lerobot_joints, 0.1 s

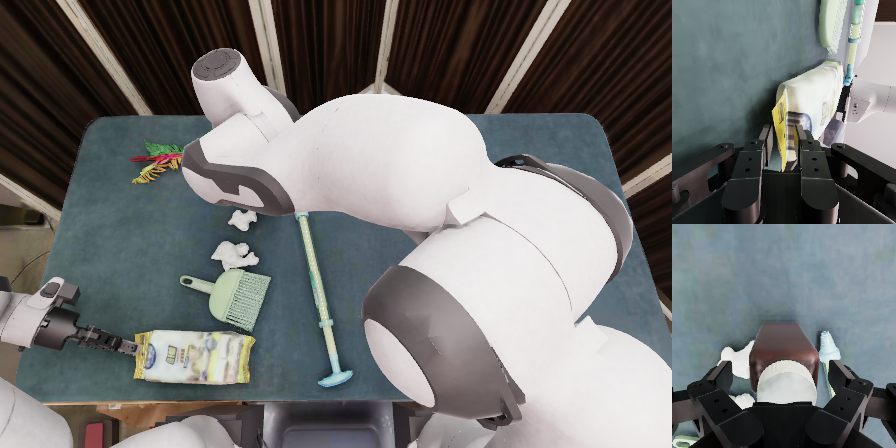R joints 23 30 15 -102 -9 130 -1, 527 129 125, -2 -1 -100, -4 -100 2, 85. L joints 26 31 25 -135 -29 98 42, 200 399 33, -25 -84 -48, -1 -49 87, 21. Camera 133 -21 850, 38 -1 -93, -2 -100 0
{"right_j1.pos": 22.5, "right_j2.pos": 29.8, "right_j3.pos": 14.8, "right_j4.pos": -102.5, "right_j5.pos": -9.2, "right_j6.pos": 129.6, "right_j7.pos": -1.2, "right_grip.pos": 100, "left_j1.pos": 26.2, "left_j2.pos": 31.2, "left_j3.pos": 25.2, "left_j4.pos": -135.0, "left_j5.pos": -28.6, "left_j6.pos": 98.3, "left_j7.pos": 41.7, "left_grip.pos": 25}

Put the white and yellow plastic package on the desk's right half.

{"right_j1.pos": 22.4, "right_j2.pos": 29.3, "right_j3.pos": 14.5, "right_j4.pos": -104.6, "right_j5.pos": -9.5, "right_j6.pos": 132.4, "right_j7.pos": -0.2, "right_grip.pos": 100, "left_j1.pos": 24.8, "left_j2.pos": 28.2, "left_j3.pos": 25.2, "left_j4.pos": -138.6, "left_j5.pos": -28.8, "left_j6.pos": 102.0, "left_j7.pos": 42.6, "left_grip.pos": 25}
